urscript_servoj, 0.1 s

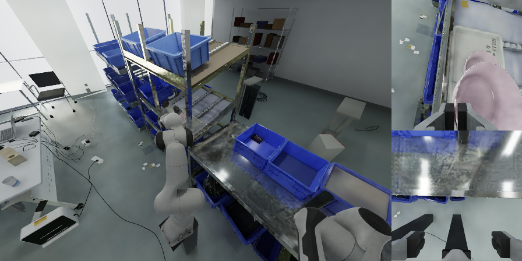R joints 1 -41 -1 -152 -1 112 45, 335 -250 332, 2 0 -100, 2 -100 0, 78. L joints 56 40 4 -78 -26 141 23, 432 935 233, 41 23 -88, 90 8 43, 3. Camera -119 -10 1045, 49 56 -67, 76 -65 0
servoj([0.0193, -0.7154, -0.0198, -2.6600, -0.0121, 1.9613, 0.7780]) # right
rq_move(0) # right
servoj([0.9804, 0.7021, 0.0734, -1.3597, -0.4465, 2.4541, 0.4043]) # left
rq_move(244) # left

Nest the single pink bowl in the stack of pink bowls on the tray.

servoj([0.9647, 0.8907, 0.0854, -1.1097, -0.4565, 2.4982, 0.2934]) # left
rq_move(255) # left
